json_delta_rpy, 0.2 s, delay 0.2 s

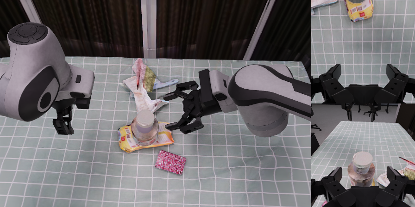R 479 -86 161, -8 87 -48, 99 11 2, 85. L 442 174 170, 0 0 -100, -100 -1 0, 85. Camera 84 -80 887, 50 3 -86, 7 -100 0

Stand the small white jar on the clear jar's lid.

{"right": {"position": {"x": 0.7, "y": -6.5, "z": 4.4}, "rotation": {"roll": -0.1, "pitch": 0.0, "yaw": 0.0}}}
